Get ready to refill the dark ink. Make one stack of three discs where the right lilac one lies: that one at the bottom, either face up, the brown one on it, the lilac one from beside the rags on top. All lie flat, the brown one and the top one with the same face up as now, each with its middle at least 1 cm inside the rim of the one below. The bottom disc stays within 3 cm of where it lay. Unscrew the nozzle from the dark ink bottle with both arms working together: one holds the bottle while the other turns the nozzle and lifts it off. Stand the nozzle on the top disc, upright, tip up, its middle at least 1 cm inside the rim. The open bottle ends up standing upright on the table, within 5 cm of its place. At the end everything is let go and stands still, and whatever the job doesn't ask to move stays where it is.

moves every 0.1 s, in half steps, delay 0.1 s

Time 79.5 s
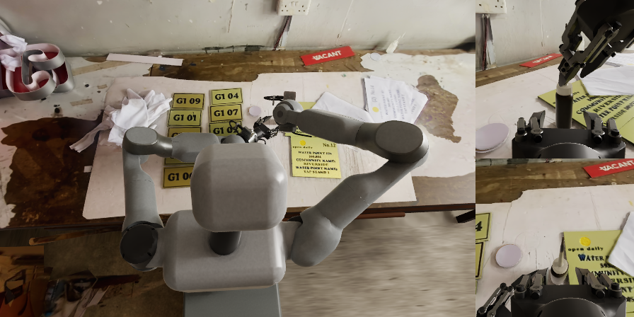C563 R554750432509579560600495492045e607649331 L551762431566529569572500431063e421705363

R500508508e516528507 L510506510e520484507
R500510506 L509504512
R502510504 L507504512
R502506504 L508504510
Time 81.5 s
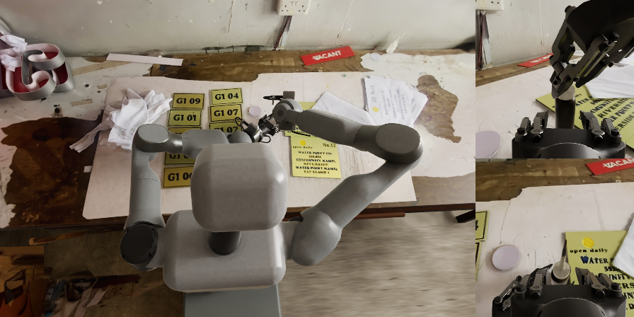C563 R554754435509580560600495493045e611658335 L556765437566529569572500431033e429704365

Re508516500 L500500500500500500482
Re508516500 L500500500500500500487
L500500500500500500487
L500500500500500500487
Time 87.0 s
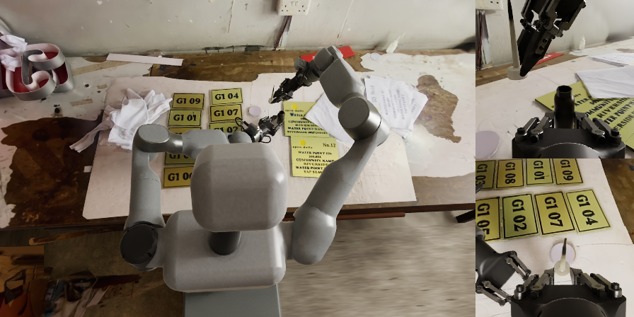C563 R538754448445583507510498599027e588659354 L557765437566529569572500431029e429704365

R421598520496494502490e434560553
R462548506e469528523
R490512504
R498498504
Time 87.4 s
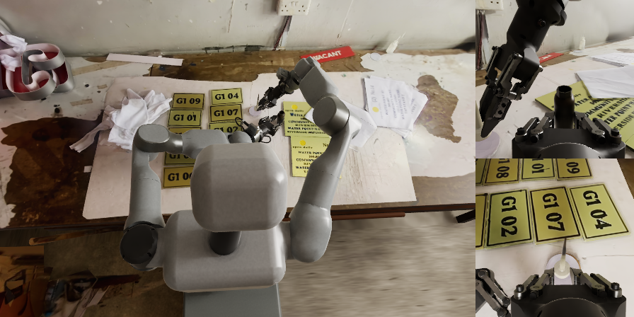C563 R528766450444583504507500600027e578668363 L557765437566529569572500431029e429704365

R498498504
R498498502
R498498502
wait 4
R492510502
R486520503
R486522499
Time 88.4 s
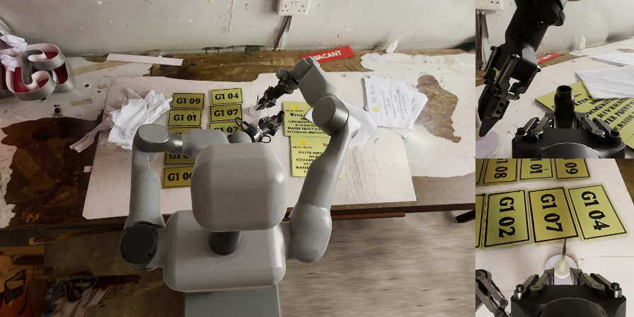C563 R527768451444583505507499600027e578668363 L557765437566529569572500431029e429704365

R492518500
R496514500
R498508500
hold
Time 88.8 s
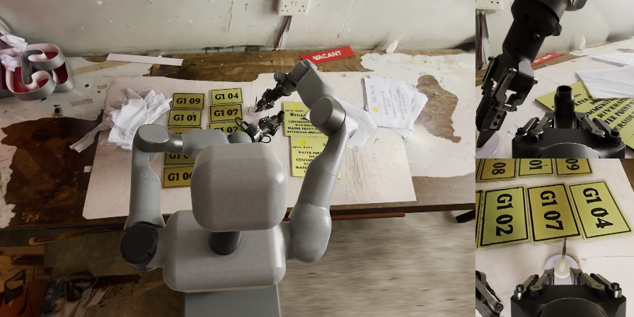C563 R526770450444583504507500600027e577670364 L557765437566529569572500431029e429704365

R498500500500500500518 L500500500500500500526
R498500500500500500518 L500498500500500500526
R498500500500500500515 L500498498500502500521
R498500500500500500505 L502498498500502500505
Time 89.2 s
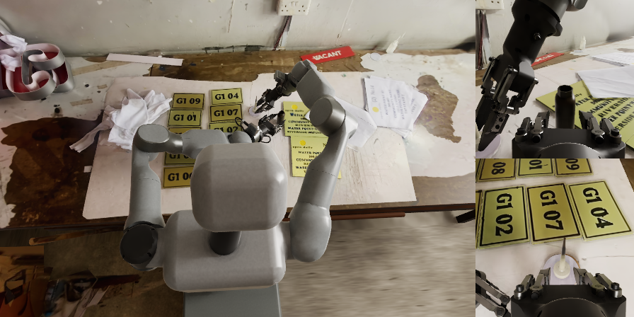C563 R526770451444583505507499600042e577669364 L556765437566529569572500431053e427703365

R526472497 L485470479
R552446494 L468444460
R572428499 L460426450
R574428501 L465426442
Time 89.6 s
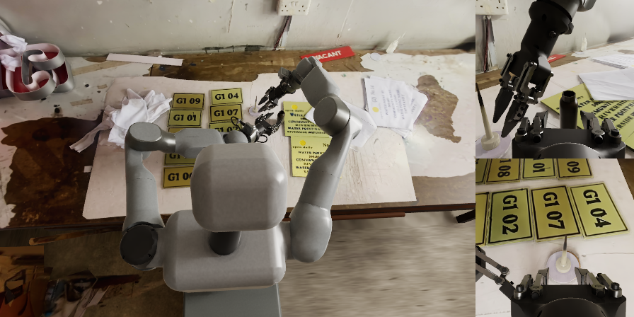C563 R533762449444583504507500600043e580667362 L550757432566529570573501431054e422699364

R548456502 L482454461
R522482505 L501480480
R504500498 L506498490
L504498494
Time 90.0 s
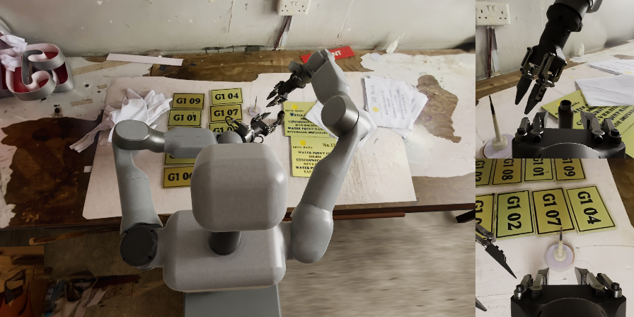C563 R538756450444583505507499600043e583664360 L547751428566529569572500431054e416694363

L504498494
L504498496
L504498496
hold
hold
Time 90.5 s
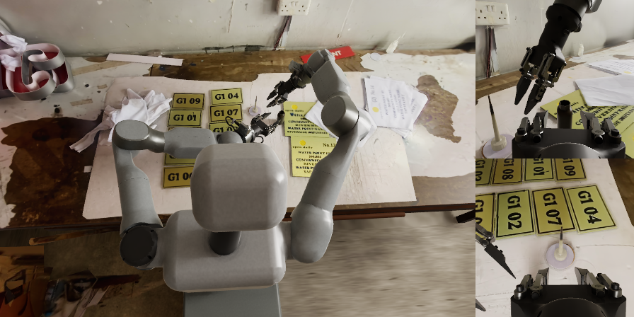C563 R539757449444583505507499600043e583664360 L547751428567529569572500430054e416694363

hold
hold
hold
hold
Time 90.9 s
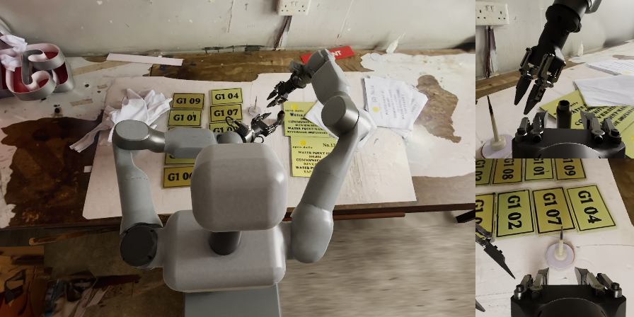C563 R539757449444583505507499600043e583664360 L548751427567529569572500430054e416694363

hold
hold
hold
hold
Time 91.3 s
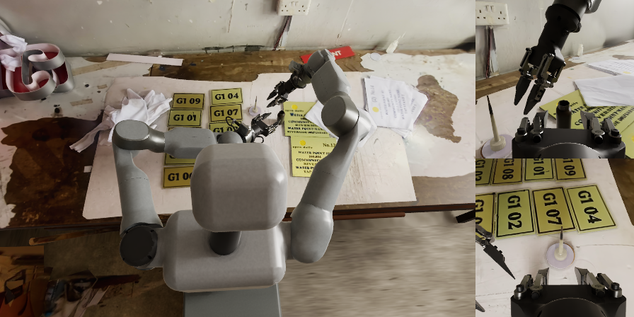C563 R539757449444583505507499600043e583664360 L548751427567529569572500430054e416694363

hold
hold
hold
hold
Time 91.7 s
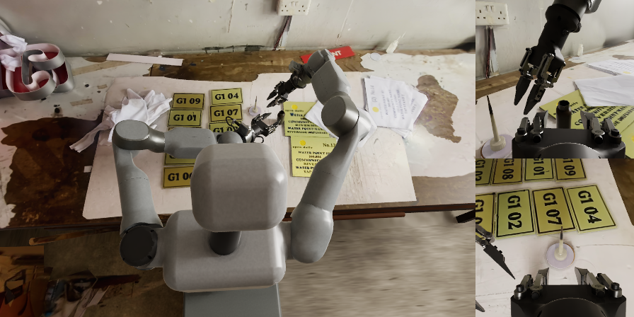C563 R539757449444583505507499600043e583664360 L548751427567529569572500430054e416694363

done
